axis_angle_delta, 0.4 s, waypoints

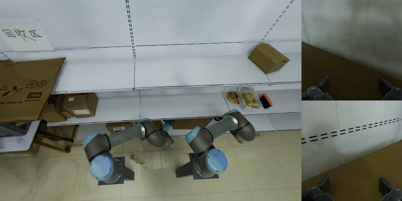R 606 -728 315, 73 50 -47, -55 2 -84, 88. L 616 -253 318, 76 -42 -50, 54 -1 84, 88. Camera -87 43 1757, 53 -2 -85, -5 -100 -1

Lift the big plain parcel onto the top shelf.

right position: 0.1 1.1 0.0; rotation: 0.34 0.75 0.56 0.2
left position: 0.0 -1.0 0.0
